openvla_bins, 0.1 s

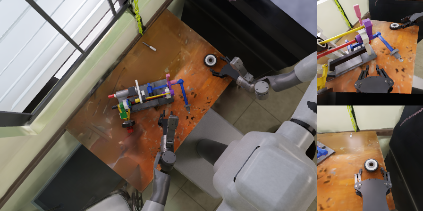R 284 -201 1314, -66 -54 52, 66 -75 6, 72. L 43 37 1280, 3 -77 63, 99 12 10, 28. Camera 1330, 1 -7 -100

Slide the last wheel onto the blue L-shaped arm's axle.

128 128 128 128 128 128 255 128 128 128 128 128 128 101
